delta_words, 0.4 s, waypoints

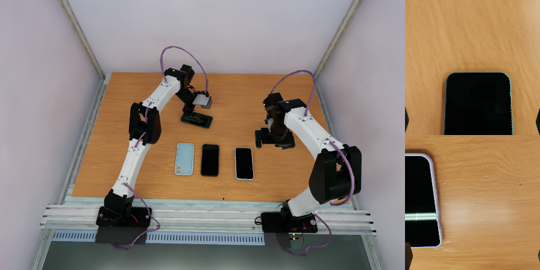R 265 803 447, 4 100 3, 100 -4 -4, 92. L -2 862 659, 58 80 -14, -32 7 -95, 92. Camera 928, 0 85 53, 100 0 0

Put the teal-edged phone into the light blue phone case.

R open 1 L right 2 down 38 near 2 tipnear 3 tipleft 2 open 1
